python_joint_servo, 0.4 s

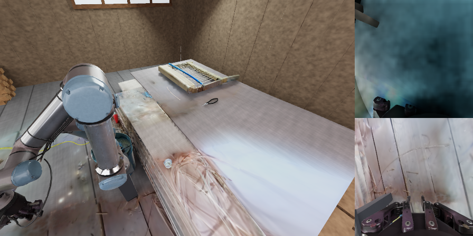R joints 264 -97 135 -126 -90 99, -360 -374 193, 3 0 -100, -97 25 -3, 32. L joints -28 -21 142 -188 -90 121, 30 59 -187, 17 36 -92, -82 -46 -34, 3. Camera 60 -872 919, 41 64 -65, 84 -54 0
right.servo_j([4.602, -1.696, 2.360, -2.206, -1.565, 1.720])
right.gripper.move(0.032)
left.servo_j([-0.489, -0.359, 2.476, -3.284, -1.577, 2.116])
left.gripper.move(0.003)

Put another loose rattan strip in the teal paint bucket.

left.servo_j([-0.487, -0.302, 2.435, -3.254, -1.582, 2.532])
left.gripper.move(0.000)
